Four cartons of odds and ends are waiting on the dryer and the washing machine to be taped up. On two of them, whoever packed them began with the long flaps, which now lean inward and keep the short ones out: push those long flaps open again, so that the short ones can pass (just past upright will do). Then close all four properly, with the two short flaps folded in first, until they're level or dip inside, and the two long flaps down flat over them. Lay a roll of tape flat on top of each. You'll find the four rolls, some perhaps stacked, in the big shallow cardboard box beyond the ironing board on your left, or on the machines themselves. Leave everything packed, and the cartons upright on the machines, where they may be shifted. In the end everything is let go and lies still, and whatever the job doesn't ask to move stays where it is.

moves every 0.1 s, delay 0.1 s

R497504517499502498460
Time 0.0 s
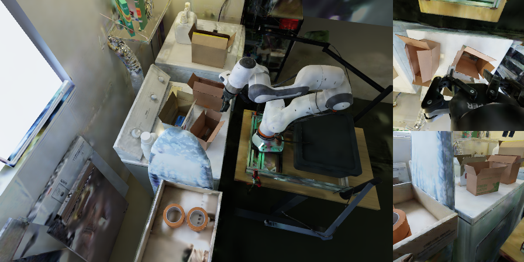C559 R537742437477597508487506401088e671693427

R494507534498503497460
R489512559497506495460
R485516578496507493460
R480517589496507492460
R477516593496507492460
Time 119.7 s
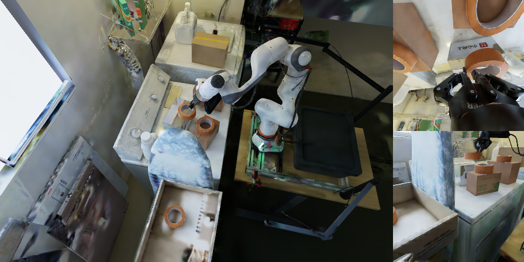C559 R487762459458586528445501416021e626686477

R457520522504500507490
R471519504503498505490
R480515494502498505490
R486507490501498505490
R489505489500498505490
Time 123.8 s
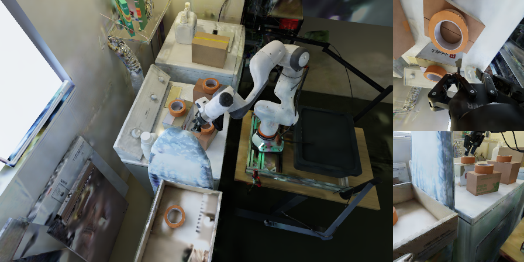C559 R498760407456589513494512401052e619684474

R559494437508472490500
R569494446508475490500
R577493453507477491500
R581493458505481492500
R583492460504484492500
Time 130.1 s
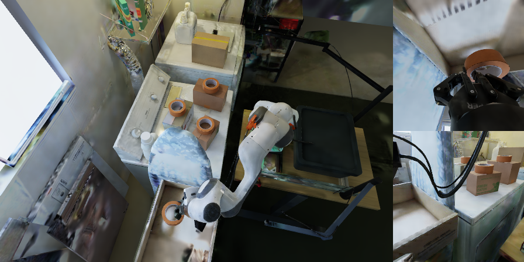C559 R478780307455586526449499414021e587706379

R499498502
R499498501
R499498501
R499498500
hold
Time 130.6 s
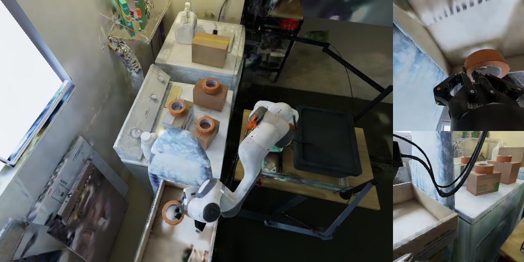C559 R478779308456586526449500414021e587706379

hold
hold
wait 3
R514492500499500498490
R530484500498501495490
R554473501497502492490
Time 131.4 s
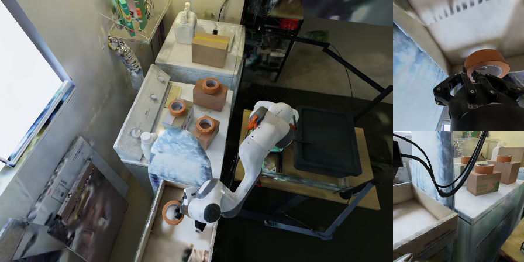C559 R480779308456585527449501414021e589704380

R574463502495502490490
R589459507493501488490
R598460512492500488490
R603465519492498487490
R604470525492495488490
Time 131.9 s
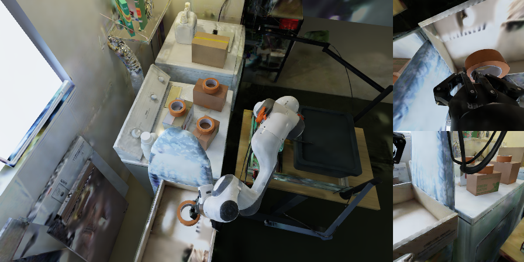C559 R504764306464590524451503413021e598694388

R604475533493492488490
R602478539494489490490
R597481552495486492490
R592483561496484494490
R582486575498483497490
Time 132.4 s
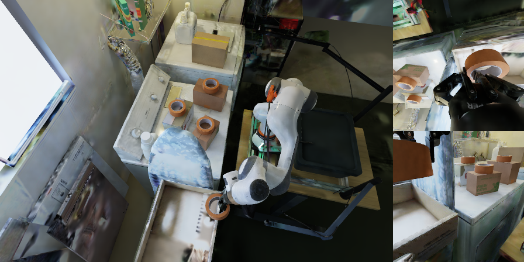C559 R534756313473595516461505408021e607680409

R573488585498482499490
R559489594498485501490
R549490600498487501490
R536490603497491502490
R526490604496493503490
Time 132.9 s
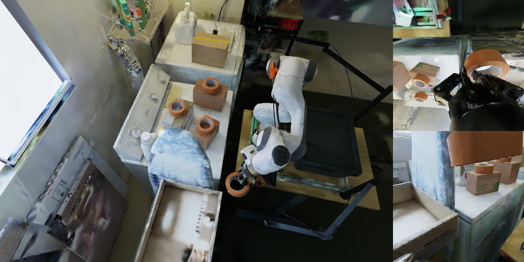C559 R555750344475596513477508403021e613676447

R514489603496497504490
R505489602495499505490
R496489599495501506490
R489490596494503506490
R486492582495503506490
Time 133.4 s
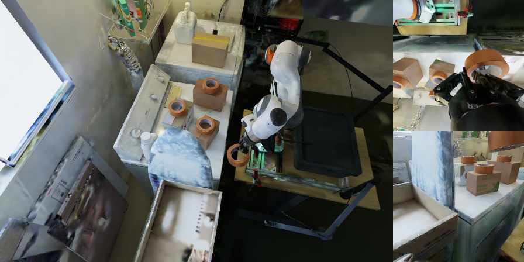C559 R555744380474596512475506403021e621687478

R485495569495503506490
R491499543496502506490
R496501522497500505490
R499503508499499505490
R499503502500499504490
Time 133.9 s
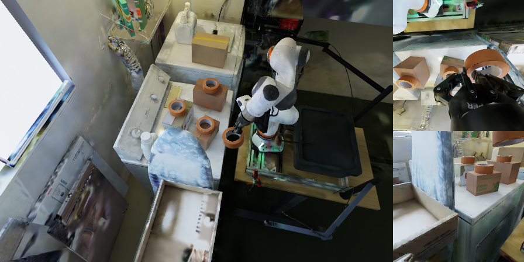C559 R552742397473596509472501404021e628698492

R498502501501499504490
R498501501500499504490
R498500500500499504490
R499500499499500504490
R500499498499500503490
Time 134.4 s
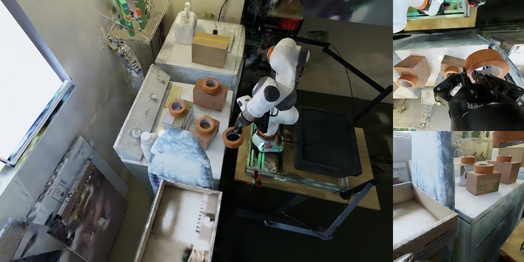C559 R552743398471595510473502404021e629699493

R500499498
hold
hold
hold
R498500500e501498498
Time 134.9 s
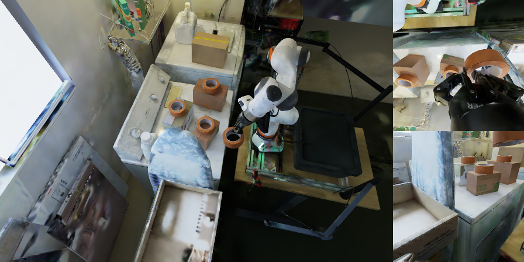C559 R552743397469595509473500404021e630699494

R495499501499501498490e503496495
R490497503499501497490e508491489
R484495506499502495490e513485482
R477492509499502492490e516478472
R469489511498502489490e517471462
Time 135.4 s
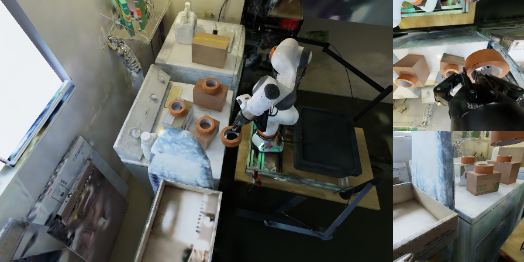C559 R548742400469595508470499404021e634698491

R460486514497502488490e516464451
R450484519496503487490e512459442
R441483526495504488490e506457434
R432482535494505489490e498456429
R424482546493505491490e488457426
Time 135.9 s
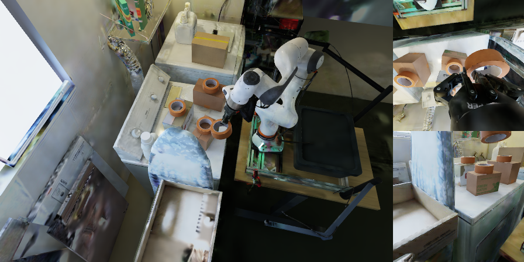C559 R532737410478598503465495406021e641690476

R418483559492506493490e477460425
R414484574491506496490e465463428
R413485591492507499490e454468433
R415486609493508502490e443473441
R438491579496505501490e450481460
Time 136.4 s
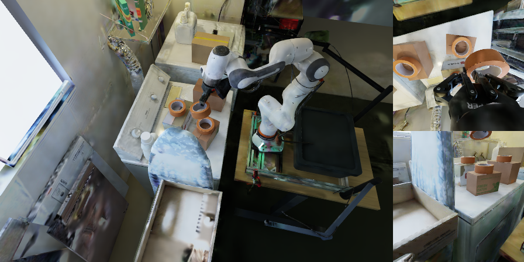C559 R507732437479598496457487411021e639680457

R443492591497505503490e444486468
R448493606498506505490e439490476
R452493638500507508490e432493483
R465496610500505505490e443496490
R474498623502506506490e440500500
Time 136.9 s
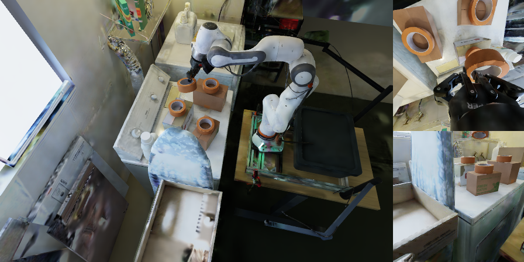C559 R490729486469595498447482417021e624675446

R484499632504506506490e439504509
R486499600503504505490e450504509
R499501619505505505490e448508517
R511502631508505505490e449511524
R527502650511507506490e450515532
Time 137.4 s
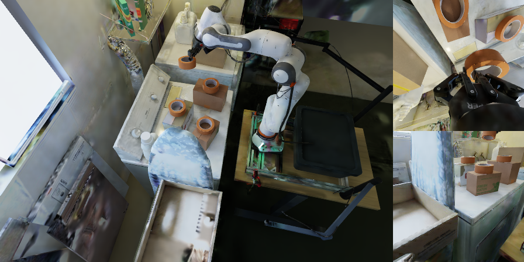C559 R492729526463593507442482421021e611676447

R521503613508504504490e459513527
R530505611509504502490e463516532
R535505607509504502490e467518536
R546505613511504502490e471520541
R555507611511504501490e475522544
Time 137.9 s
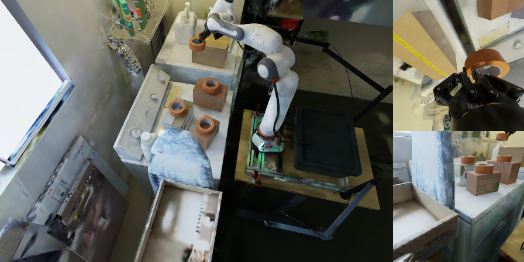C559 R513730577460589524433491426021e601680458

R554508598510503500490e480522542
R544507579508502499490e483520537
R528505559507501499490e486518531
R511503539505499500490e488515523
R495502521503498501490e489511516
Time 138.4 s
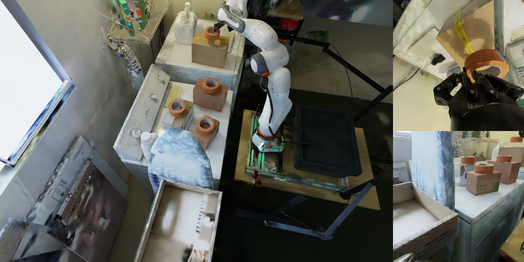C559 R537733606464586537428500430021e597684468

R486501510501497501490
R483500505500497501490
R483499503500497501490
R484500502500497501490
R485501501499497501490
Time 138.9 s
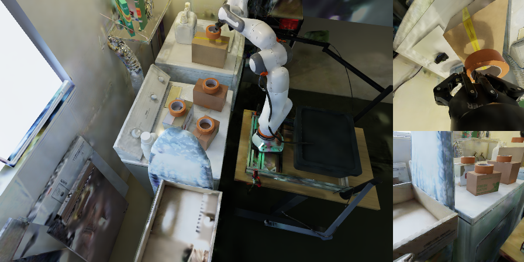C559 R537732609464585538428501430021e596685470

R487502501
R491502500
R496502499
R500500498
R502499498
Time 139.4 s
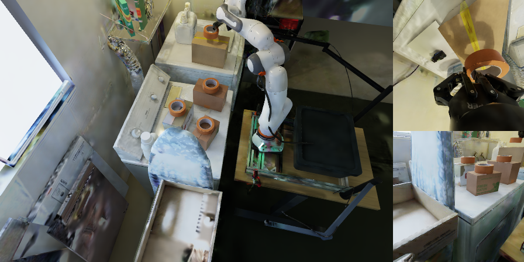C559 R533733609463585537430500429021e594687472

R503499498
R503499498
R502500498
R500500498
R500500498
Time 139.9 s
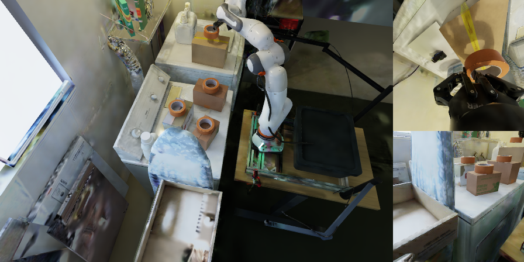C559 R533733609463586536430500428021e594687472

R500500498
R500500498
R501500498
R501510498
R501520498
R500526499
R500528500
R500523502
R499519503503501501490
R499514503503501501490
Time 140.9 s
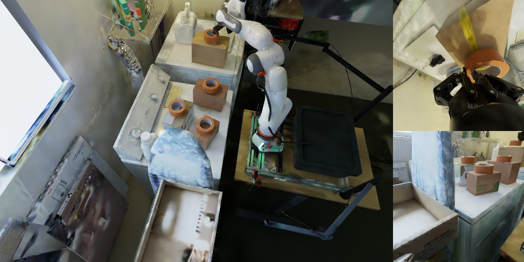C559 R534741608463587534430499428021e594687471

R498511503503501501490
R498507503503500501490
R498504503503500501490
R499504503
R499504503
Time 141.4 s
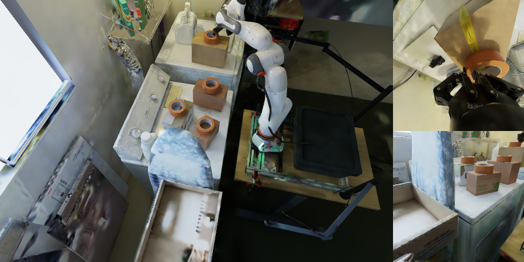C559 R534743608463586535430499428021e594687471

R499504503
R499504503
R499504502
R499505500
R499505499
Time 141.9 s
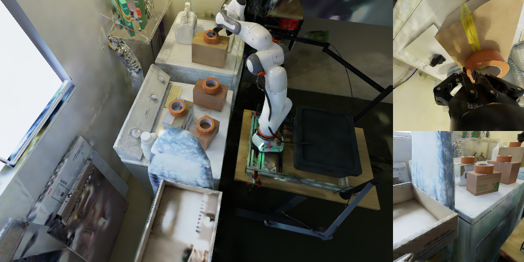C559 R533743609463585537430500429021e594687471

R500505499
R500505499
R500505499
R500506499
R500506499
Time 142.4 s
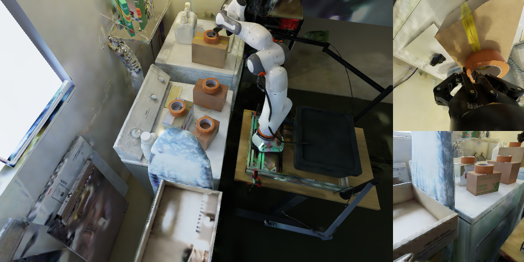C559 R533743609462585537430500429021e594687471

R500505499499500500525
R500504498499500500525
R500504498499500499525
R501499500499500499518
R507482497500500500509
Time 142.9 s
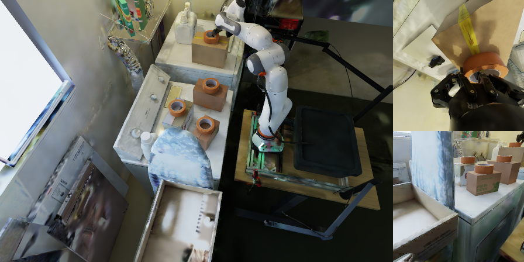C559 R533746608462585536430499428045e595686470

R513468494
R520452487
R527440480
R529441476
R528447475
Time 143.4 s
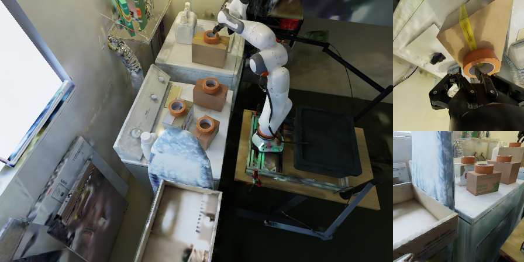C559 R535736606461584538431500428046e597684468

R521465480498502498500
R515481486497503497500
R511492491497503497500
R509497494497503497500
R509496496497503497500
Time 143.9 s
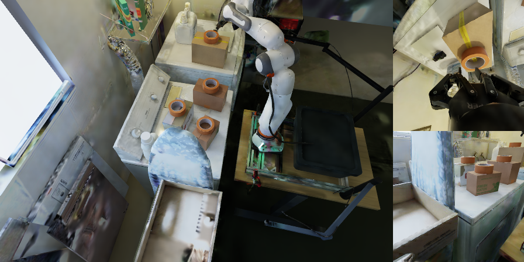C559 R539726602460583537432500427046e603681463

R509494497498503497500
R507492497498503498500
R505492498
R502493499
R500496501
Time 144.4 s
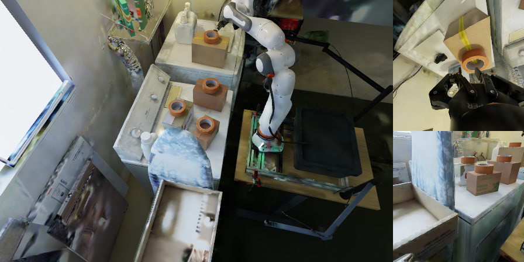C559 R542725600462585537430500429046e603680463

R499499502
R499501502
R499502502
R499502502
R499502503
R499502503
R499502503
R499501503
R500500502
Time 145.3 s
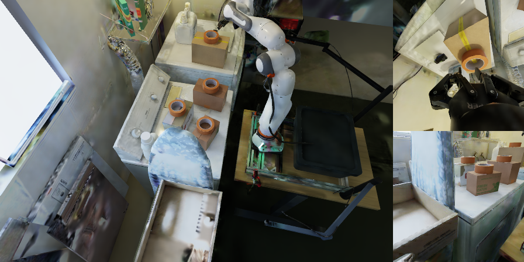C559 R542725600463585536430500429046e603680462

R500499502
hold
hold
hold
hold
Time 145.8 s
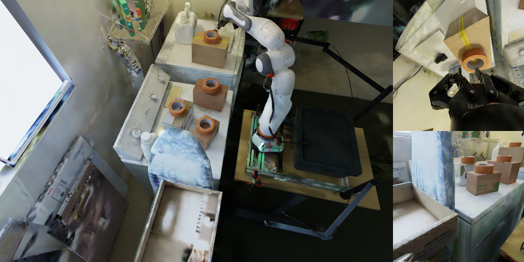C559 R542725601463585537430500429046e603681463

hold
hold
hold
hold
hold
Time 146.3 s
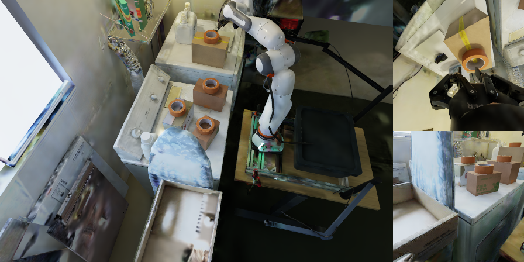C559 R542725601463585537430500429046e603681463

hold
hold
hold
hold
hold
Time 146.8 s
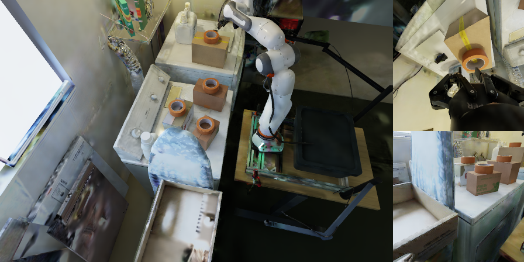C559 R542725601463585537430500429046e603681463

done
